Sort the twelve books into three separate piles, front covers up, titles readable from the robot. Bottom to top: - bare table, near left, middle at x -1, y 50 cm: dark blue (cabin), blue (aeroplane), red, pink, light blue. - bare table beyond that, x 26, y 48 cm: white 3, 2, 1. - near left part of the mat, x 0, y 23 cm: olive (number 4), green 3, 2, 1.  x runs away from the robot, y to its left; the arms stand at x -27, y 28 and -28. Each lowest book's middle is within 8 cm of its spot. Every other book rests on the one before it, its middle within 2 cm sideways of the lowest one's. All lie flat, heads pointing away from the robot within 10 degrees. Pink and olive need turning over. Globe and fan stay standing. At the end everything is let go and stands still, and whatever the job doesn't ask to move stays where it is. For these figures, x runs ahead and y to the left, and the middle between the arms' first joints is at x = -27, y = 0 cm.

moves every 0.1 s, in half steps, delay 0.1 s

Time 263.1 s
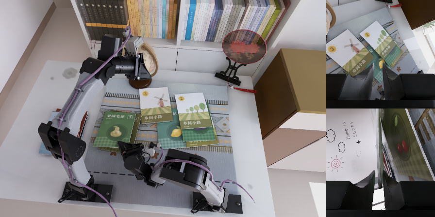C560 R454728336458528586501595470016 L488665384569555547571459443014

R502544490481490467508 L454554474516486553494
R487518492480486474500 L444552460513484555500
R478494496479486482509 L439548452512486551491
R480494497478486484507 L439550450511486546493
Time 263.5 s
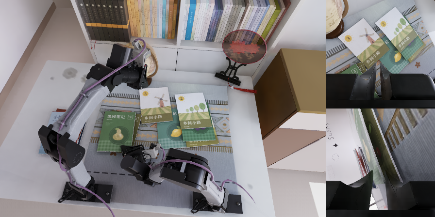C560 R456737334464546581523589460026 L484675378551569552581482444000

R484498497480486489500 L442546456506488539500
R488504484484486489500 L456530474504490527500
R491508470486486488500 L469514491504492515500
R492506448490484484500 L477506494503494509500
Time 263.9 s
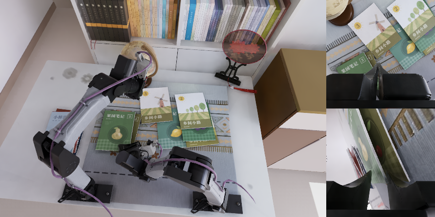C560 R454737334465553577530584455029 L479681373539575554584496446000

R495504432494482485500 L483502491503496505500
R496484424493480483505 L485502491
R501464431491480478505 L487502490
R503428454492484485507 L491498494
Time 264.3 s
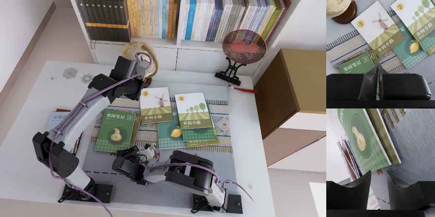C560 R455737324467560573544578455033 L477681373536575555585498447000

R495410469493488493505 L494498497
R487402480496490499500
R486422486497490504500
R492438487496490501500
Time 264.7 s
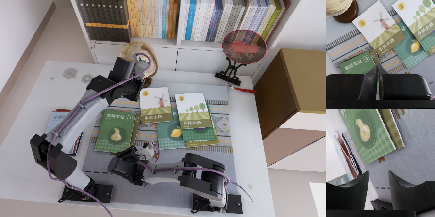C560 R455726321468564570548575455038 L477681372536575556585498448000

R498452486493492495500
R496448485492492497500
R492444489494492501500
R494448489493492503500
